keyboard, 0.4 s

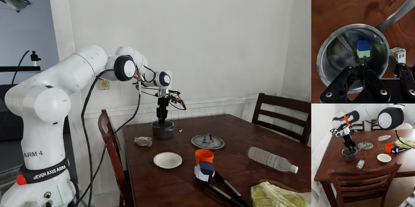R 26 390 1078, -12 93 -34, -40 -36 -84, 50. Camera 494, -1 23 97, 100 3 0

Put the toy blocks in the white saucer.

> f30
